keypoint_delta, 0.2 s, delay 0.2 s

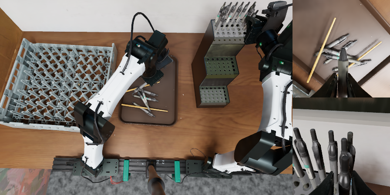R 365 512 476, -18 20 96, 98 1 19, 18. L 17 688 330, 14 98 12, 64 0 -76, 10. Camera 906, -1 94 34, 100 1 0

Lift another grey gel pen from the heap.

R501493488506495503497494501 L500500500494500508507500492
